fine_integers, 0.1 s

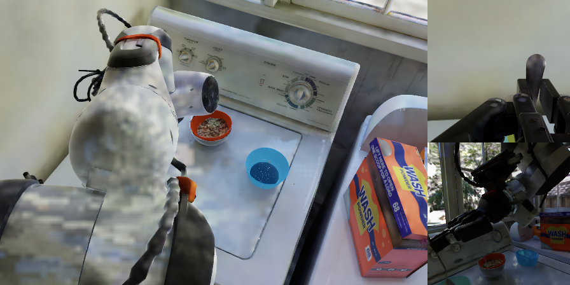R 575 386 256, 5 90 -42, 100 -4 5, 13. Camera 112 -155 908, 54 28 -79, 46 -89 0
57465,38618,25577,-15431,-15334,-10312,1273

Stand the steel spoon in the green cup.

58450,38625,19416,-15266,-15366,-10565,22
